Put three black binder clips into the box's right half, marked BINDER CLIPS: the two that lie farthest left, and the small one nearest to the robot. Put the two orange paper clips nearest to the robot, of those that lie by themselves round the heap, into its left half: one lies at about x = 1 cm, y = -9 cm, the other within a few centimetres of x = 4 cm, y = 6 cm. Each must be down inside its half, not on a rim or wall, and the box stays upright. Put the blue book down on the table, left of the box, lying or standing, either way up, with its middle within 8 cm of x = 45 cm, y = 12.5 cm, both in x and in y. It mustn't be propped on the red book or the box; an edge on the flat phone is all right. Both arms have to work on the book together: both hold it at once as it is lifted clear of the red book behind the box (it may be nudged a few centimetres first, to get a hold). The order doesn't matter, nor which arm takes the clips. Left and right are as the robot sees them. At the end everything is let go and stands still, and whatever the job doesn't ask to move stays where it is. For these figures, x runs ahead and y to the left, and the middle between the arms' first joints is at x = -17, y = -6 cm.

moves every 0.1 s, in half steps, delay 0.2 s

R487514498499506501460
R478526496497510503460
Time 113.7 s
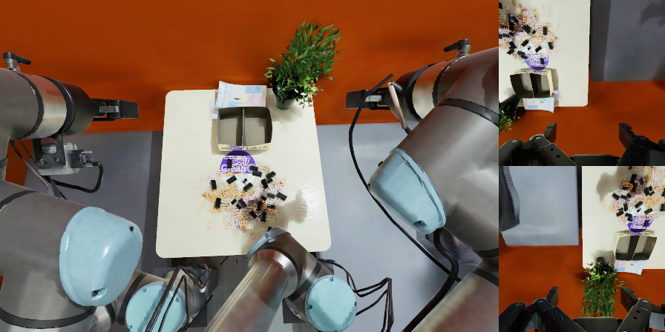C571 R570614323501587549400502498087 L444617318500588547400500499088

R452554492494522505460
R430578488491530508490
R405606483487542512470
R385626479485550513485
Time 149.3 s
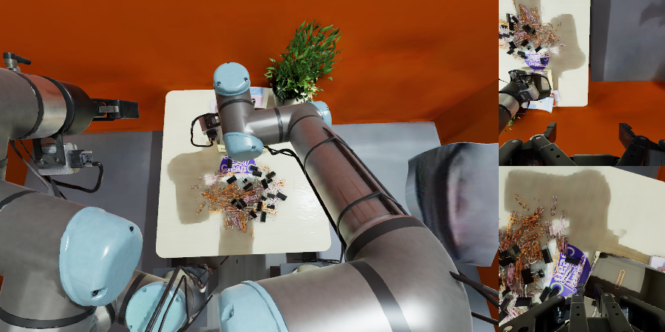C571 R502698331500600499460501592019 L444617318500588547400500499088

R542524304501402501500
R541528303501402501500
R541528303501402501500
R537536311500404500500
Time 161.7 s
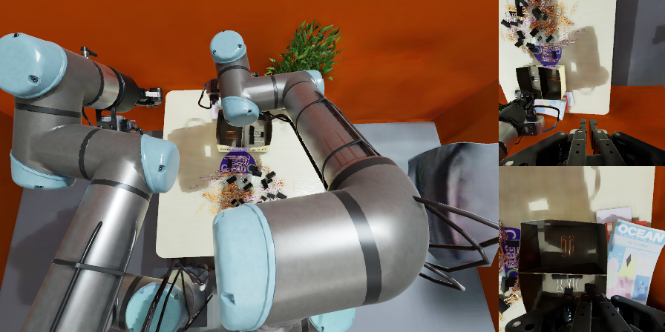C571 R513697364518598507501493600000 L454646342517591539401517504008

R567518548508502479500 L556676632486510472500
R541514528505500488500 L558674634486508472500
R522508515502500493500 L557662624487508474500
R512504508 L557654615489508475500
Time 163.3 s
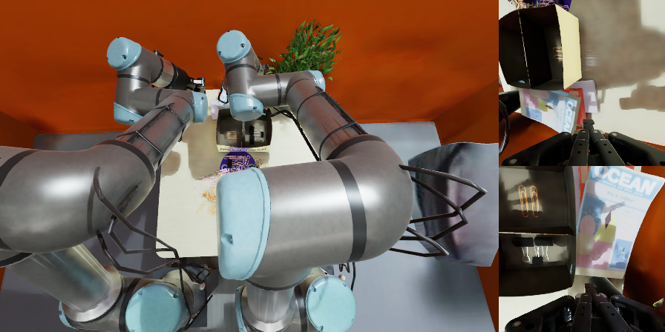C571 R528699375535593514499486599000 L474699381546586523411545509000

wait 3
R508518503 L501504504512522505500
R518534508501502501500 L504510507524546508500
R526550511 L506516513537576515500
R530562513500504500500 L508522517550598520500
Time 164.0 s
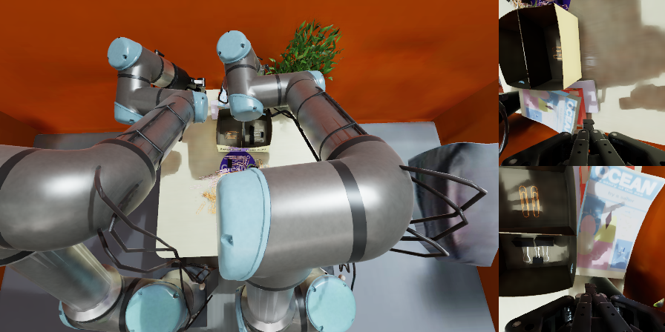C571 R528699375534593514499486599000 L474699382546586523411545512000

R528560513501504501500 L507526520555612523500
R523556514503504503500 L509528522560620525500
R509544519512506511500 L510530523562624525500
R497532524520510520500 L510530523564626526500
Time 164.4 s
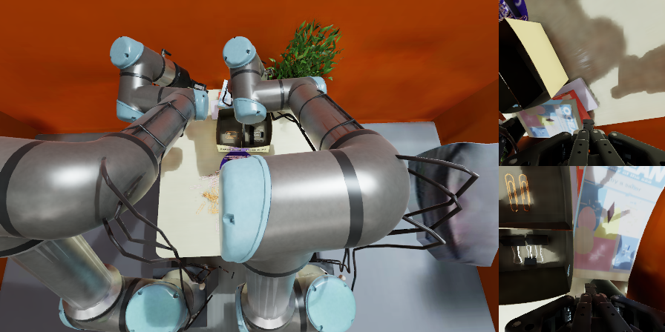C571 R531706376534593514501485599000 L475701383548585521420532551000

R487522528525514525500 L510530523565628525500
R480514531529516530500 L510530523565628525500
R483510523523512523500 L512532522565628525500
R488504516516508515500 L512532522564628526500
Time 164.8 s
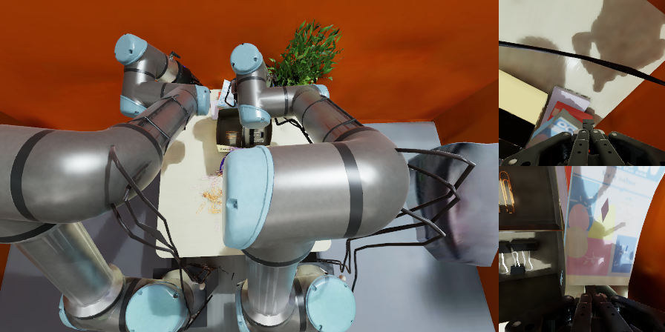C571 R531710379527594520507477597000 L477705387549585518463502593000

R494502511509504510500 L512536516550602520500
R497500505504502504500 L513540512537574515500
R500500503 L517536507522546510500
L520530501512524505500
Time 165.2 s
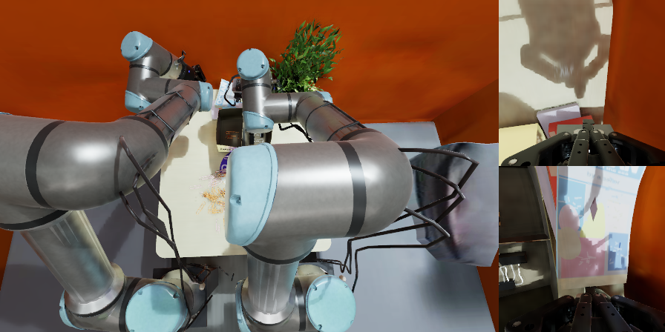C571 R529711381522594525512472595000 L478709389549586515507479598000

R500500503 L521518500505512503500
R499500501 L520510498504506502500
L517506495
R496500501 L514502495
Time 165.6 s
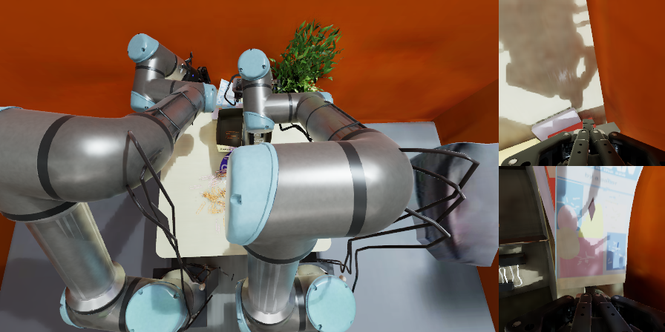C571 R529711381521594526512471595000 L481712390549586514522473594000

L510502496
L507500496
R496500501 L506500497
R494502500 L506500497
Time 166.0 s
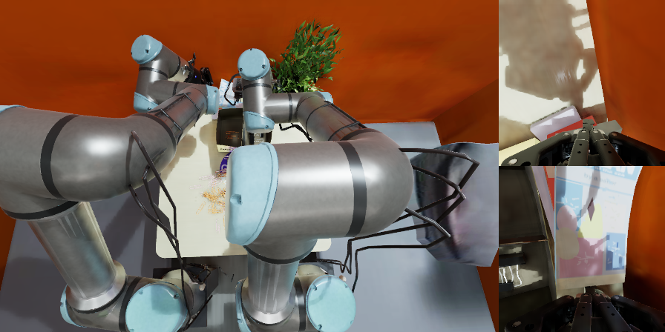C571 R529711381522594526512471595000 L482712389548586514522472593000

R494502500 L504498499
R494502500 L503498497
R494502500 L503498497
R494502500 L503498497
R492502500 L506498497499498499500
R490502498 L509498498499494499500
R490500498 L509496498
R490496498 L509494498
R491494502501496501500 L507490496500496500500
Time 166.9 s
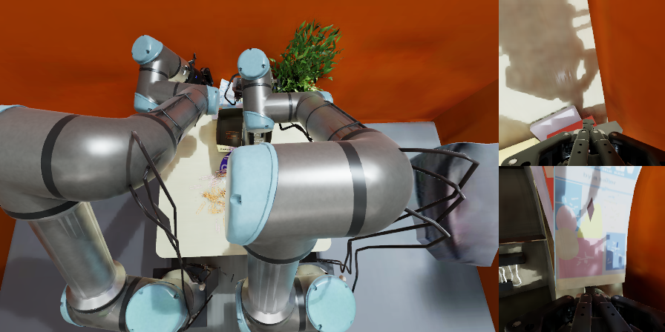C571 R529710382522594526513471595000 L482713389548586515521472594000

R491492505501492501500 L507488493500494500500
R490488509501488501500 L506484492500490500500
R491486514501484501500 L505484490500488500500
R491486516500482503500 L506482489500486500500
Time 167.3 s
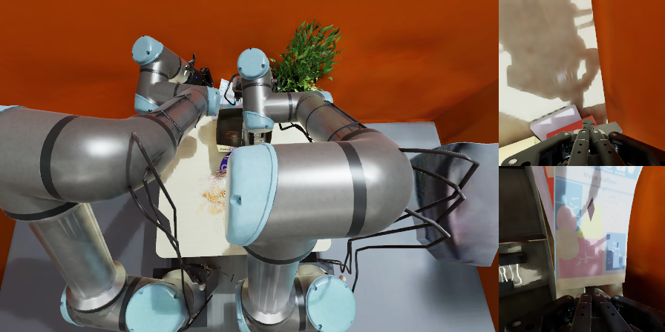C571 R529710382522594526512471595000 L482712389548587516519472594000

R490484519500480503500 L503482489500484497500
R489484521500480503500 L503482489500484497500
R487484522500480503500 L503482489500482497500
R487486522500480500500 L505482490501482499500
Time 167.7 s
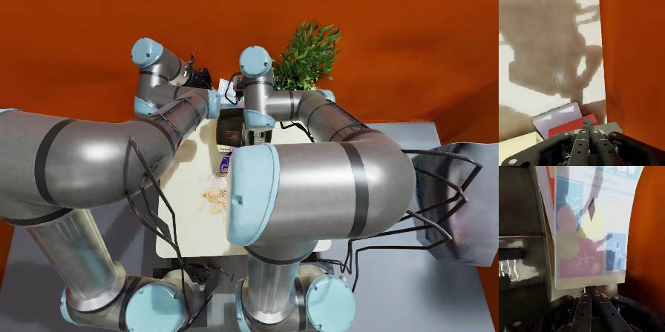C571 R529709383520594527506471596000 L482711388546587518513473595000

R487486522500480500500 L505482490500482500500
R488488519500482500500 L506482492500484500500
R488490516500484503500 L506484492500486500500
R488496511500488503500 L506486495501492499500
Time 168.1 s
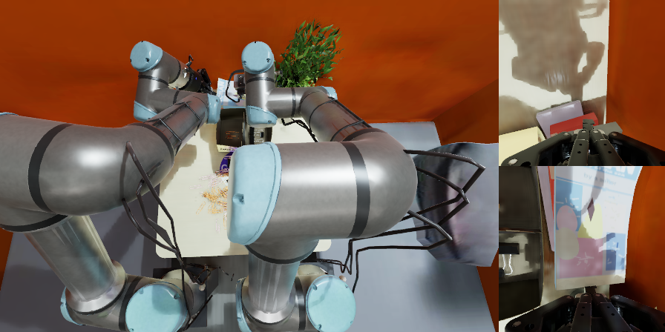C571 R529706386518594529497471596000 L481709387545587522505473596000

R490498507500492503500 L507490496
R490500504 L509492498
R490502501 L507492499
R490502501 L507494499
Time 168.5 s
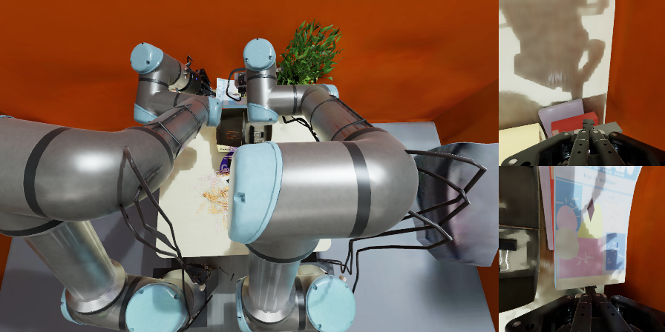C571 R529706388517594530494471595000 L481708386544587524501473596000

R490502501 L507494499
R492502500 L507494499
R492502500 L507494499
R482502500 L499494499
R473502500 L490494498
R451502499 L469494498
R431502498 L448494496
R404502495 L421494496
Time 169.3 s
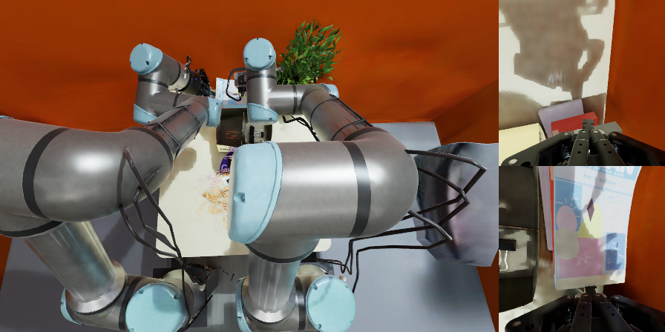C571 R528705388516594530493471595000 L480708386543587525501472596000

R381502493 L400494496
R363504494 L378494496
R350504495 L367494495
R343504493 L360494496
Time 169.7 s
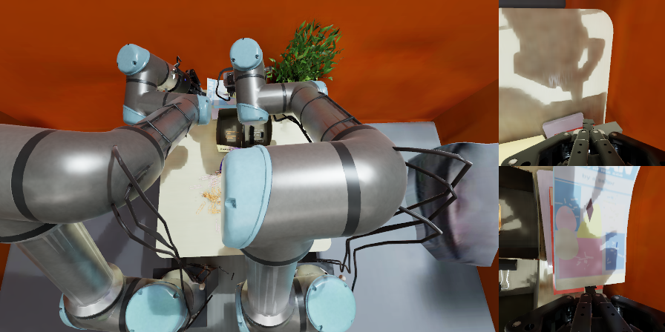C571 R519705388516594530493471595000 L471708386543587524501472596000

R340502493 L356496495
R339502491 L357498493
R341502490 L359498492
R349504487 L367498490
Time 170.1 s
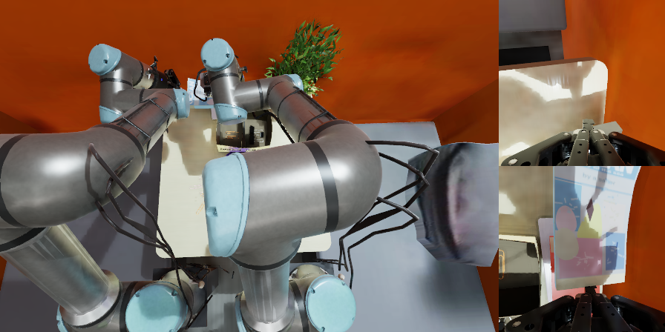C571 R501705387516594530493471595000 L454708385543587525501472596000

R359506484 L375500486
R374510482 L389504484
R385514479 L400510482
R410526481 L427522485
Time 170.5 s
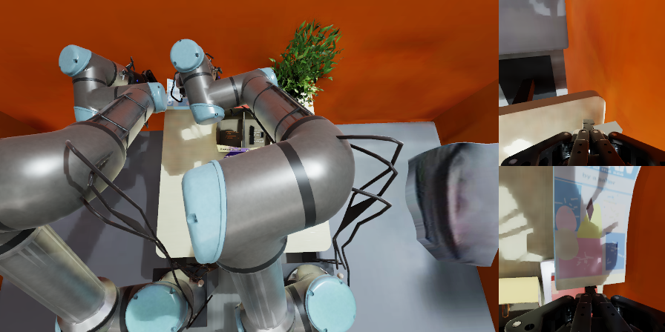C571 R484706386516594530493471595000 L437708384543587525501472596000

R433538485 L450534489
R455548489 L472544493
R469554493 L486552496
R480550496 L496546498
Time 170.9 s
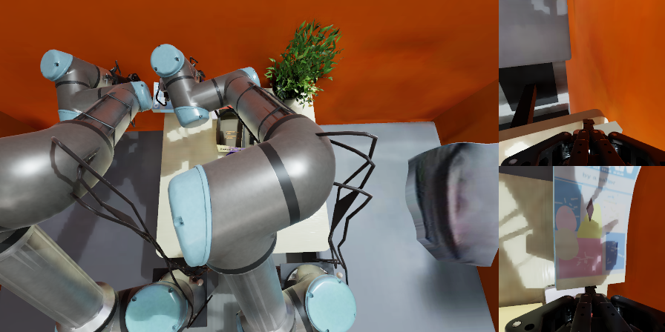C571 R474708384516594530493471595000 L426710382543587525501472596000

R486544496 L501542499
R489536497 L506534497
R490530495 L506526497
R490520495 L507518499
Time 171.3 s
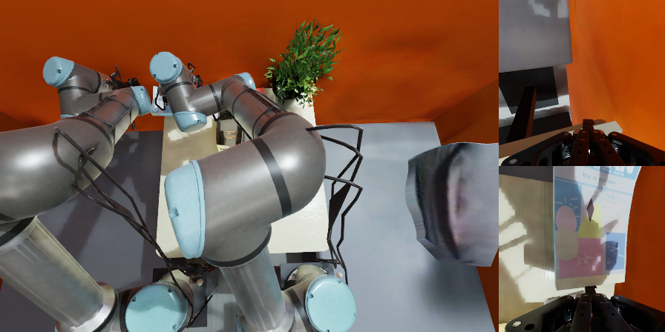C571 R472714384516594530493471595000 L424716382543587525501472596000

R490514495 L507512499
R490510495 L507506499
R490506495 L507504499
R490504495 L507502499
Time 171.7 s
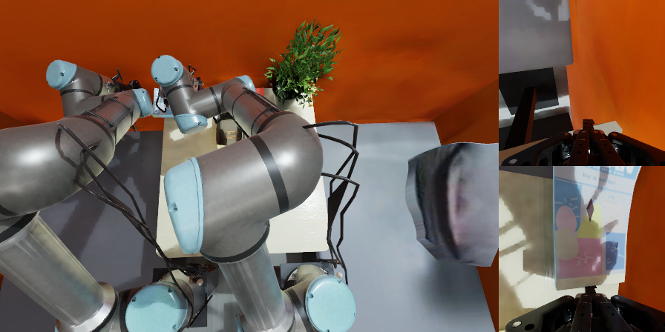C571 R472716384516594530493471595000 L424718382543587525501472596000

R490504495 L507500499
R490504495 L506500497
R490504495 L506500497
R496502496 L500500497
R502502496 L495498497
R506498495 L489494497
R512494495 L483492496
R513472494 L481470493
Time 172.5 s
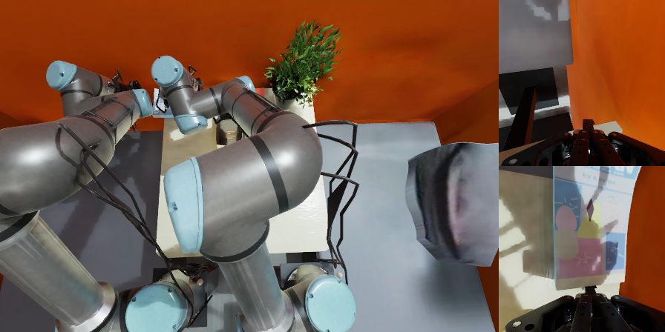C571 R472717384516594530493471595000 L424719382544586525501472596000

R513450491 L478452490
R512424481 L478422482
R511402474 L479400476
R514378458499500499540 L478374461500498500540
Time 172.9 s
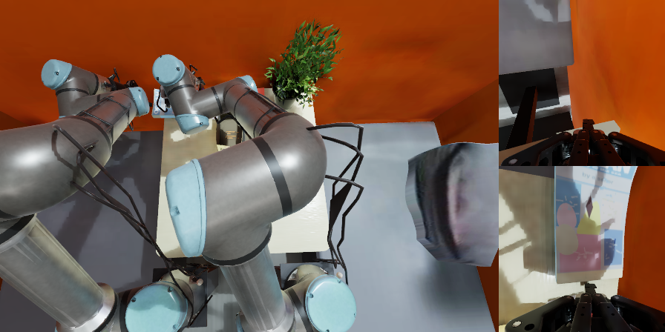C571 R473714384515594530493471595000 L422716381544586524502472596000

R516360446499500499540 L477356448500498500540
R516360437499500499540 L479356438500500500540
R517368432500500500540 L481364431500500500540
R513394440500500500540 L487390437500500500540
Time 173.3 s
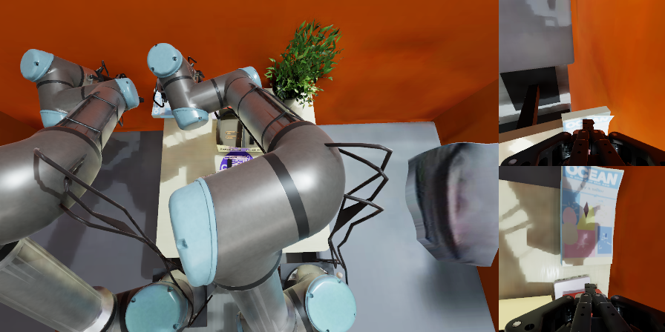C571 R474700380516594530493471595007 L420702378544586524501472596008

R511418447500500500540 L490414447500500500540
R508446464500500500540 L494444463500500500540
R504468475499500499540 L497466476500500500540
R504484486499500499537 L498482486500500500532
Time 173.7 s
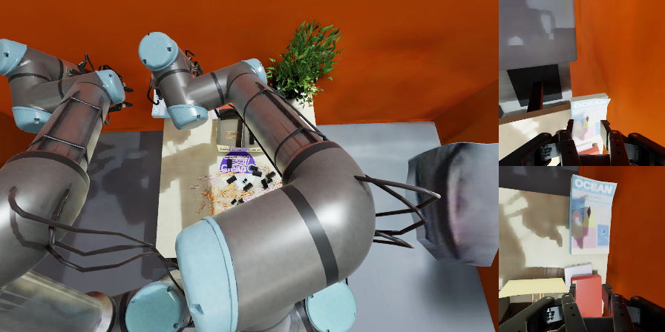C571 R476686373516594530493471595045 L418688370544586524501472596048

R500492492499498499524 L498490491500500500518
R500496494500498500510 L499494496500500500508
R500498497500498500507 L499496496500500500506
hold
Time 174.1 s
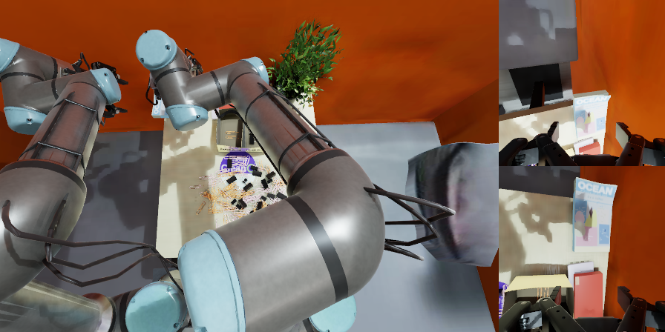C571 R476684371516594530493471595083 L418685369544586524502472596084

hold
hold
hold
hold
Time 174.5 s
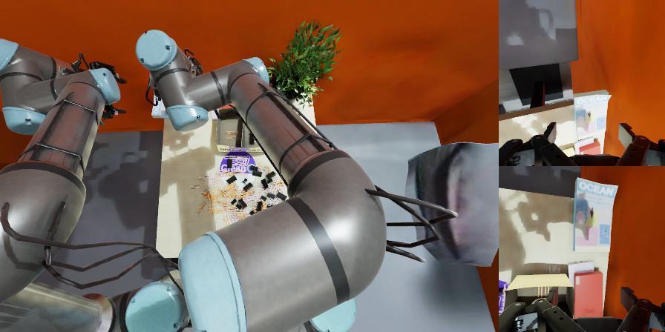C571 R477683370516594530492471595087 L418685368544586524502472596087

hold
hold
hold
hold
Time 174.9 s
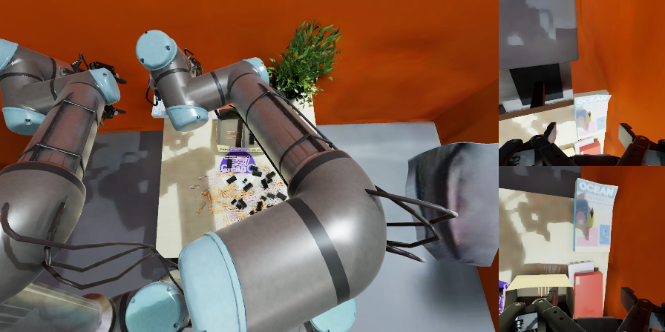C571 R476683370515594530492471595087 L417685368544586524502472596087

hold
hold
hold
hold
